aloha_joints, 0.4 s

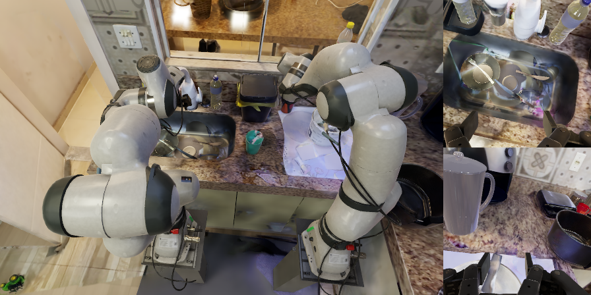R joints 41 20 -28 -114 -46 96 118, 520 -386 450, -16 -87 -46, -97 6 23, 50. L joints 9 -45 -3 -166 -7 142 -4, 388 339 480, 37 0 -93, 22 -97 9, 86. Camera -316 74 1241, 57 6 -82, 9 -100 -1
[0.150, -0.792, -0.058, -2.891, -0.124, 2.473, -0.068, 0.96, 0.724, 0.343, -0.489, -1.984, -0.806, 1.672, 2.054, 0.56]

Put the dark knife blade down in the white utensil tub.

[0.171, -0.551, -0.137, -2.882, -0.175, 2.632, -0.238, 0.38, 0.735, 0.050, -0.482, -2.203, -0.917, 1.796, 1.879, 1.00]
